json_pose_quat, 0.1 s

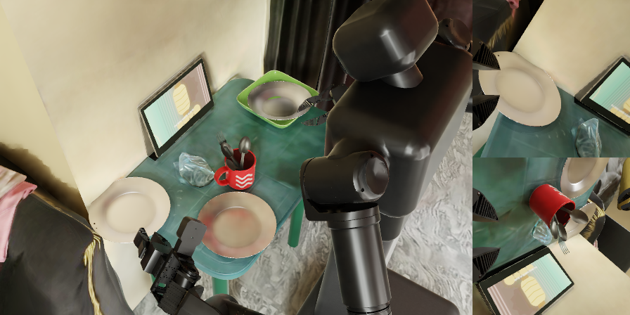R 275 -170 131, 64 69 -34, 69 -33 64, 29. L 385 378 113, 80 -42 -43, -60 -49 -63, 29. Camera -160 805 1138, 37 -55 -75, -83 -56 0
{"right": {"position": [0.275, -0.170, 0.131], "rotation": [0.022, -0.575, -0.580, -0.576], "gripper": 0.029}, "left": {"position": [0.385, 0.378, 0.113], "rotation": [0.075, -0.684, 0.498, -0.528], "gripper": 0.029}}

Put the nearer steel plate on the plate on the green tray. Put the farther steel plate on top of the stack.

{"right": {"position": [0.254, -0.131, 0.125], "rotation": [0.010, -0.464, -0.671, -0.579], "gripper": 0.028}, "left": {"position": [0.393, 0.388, 0.099], "rotation": [0.105, -0.615, 0.580, -0.523], "gripper": 0.028}}
